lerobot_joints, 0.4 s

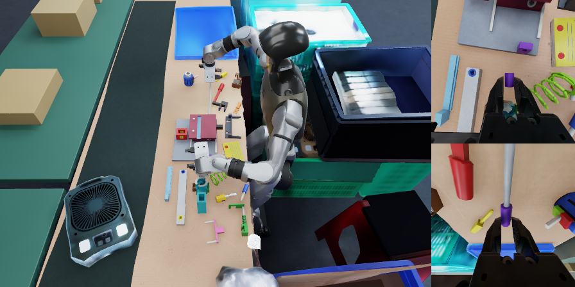R joints -61 -84 86 23 4 4 55, 229 -394 32, -1 -26 -97, 100 -6 0, 16. L joints -42 61 -34 3 -9 24 -71, 278 148 44, 6 -49 -87, -100 -10 -1, 15. Camera 260 737 948, -3 -61 -79, -100 5 0
{"right_j1.pos": -61.0, "right_j2.pos": -83.8, "right_j3.pos": 85.6, "right_j4.pos": 23.0, "right_j5.pos": 3.7, "right_j6.pos": 3.6, "right_j7.pos": 54.8, "right_grip.pos": 19, "left_j1.pos": -41.7, "left_j2.pos": 60.7, "left_j3.pos": -34.4, "left_j4.pos": 2.9, "left_j5.pos": -9.4, "left_j6.pos": 24.2, "left_j7.pos": -71.3, "left_grip.pos": 18}

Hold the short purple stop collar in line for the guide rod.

{"right_j1.pos": -61.0, "right_j2.pos": -83.9, "right_j3.pos": 85.6, "right_j4.pos": 22.9, "right_j5.pos": 3.7, "right_j6.pos": 3.7, "right_j7.pos": 54.7, "right_grip.pos": 0, "left_j1.pos": -41.5, "left_j2.pos": 61.6, "left_j3.pos": -33.0, "left_j4.pos": -2.4, "left_j5.pos": -11.3, "left_j6.pos": 27.7, "left_j7.pos": -71.1, "left_grip.pos": 0}
